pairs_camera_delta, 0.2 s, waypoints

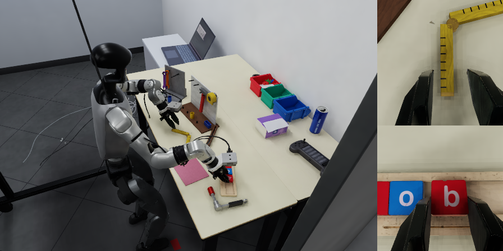R 154 208 1142, 59 63 51, -3 65 -76, 31. L -62 -3 1364, 53 78 33, -41 58 -71, 32. Camera 913, 0 -77 -64

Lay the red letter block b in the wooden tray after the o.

R: position x=+3 y=+3 z=+1 rotation rx=-0.6 ry=+1.1 rz=-1.3 grip=-31 | L: position x=+0 y=+0 z=+0 rotation rx=+0.0 ry=+0.0 rz=-0.1 grip=-1
